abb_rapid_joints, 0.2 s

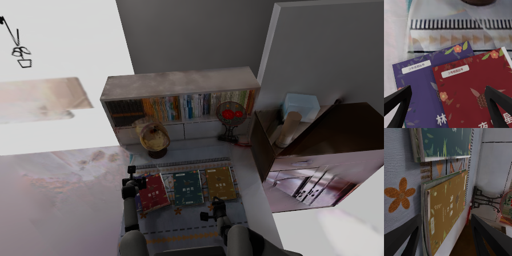R joints 17 66 -38 -139 -56 44 -2, 382 -160 72, 88 11 -45, 45 4 89, 61. L joints 1 11 12 -116 -4 70 -23, 544 298 101, 67 -5 -74, -3 -100 5, 90. Camera -113 -13 1204, 70 -4 -71, -8 -100 -3
T_ROB_R: MoveAbsJ [17.5,66.5,-38.4,-139.2,-56.0,43.6,-1.7], vmax, fine, tool0;
T_ROB_R: g_MoveTo 60.6;
T_ROB_L: MoveAbsJ [1.3,10.8,12.2,-115.7,-4.3,70.1,-23.5], vmax, fine, tool0;
T_ROB_L: g_MoveTo 89.9;

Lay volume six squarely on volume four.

T_ROB_R: MoveAbsJ [14.0,61.2,-45.9,-135.7,-60.9,46.2,-2.9], vmax, fine, tool0;
T_ROB_R: g_MoveTo 60.8;
T_ROB_L: MoveAbsJ [-0.1,15.7,12.4,-115.0,-3.3,69.5,-27.5], vmax, fine, tool0;
T_ROB_L: g_MoveTo 89.4;
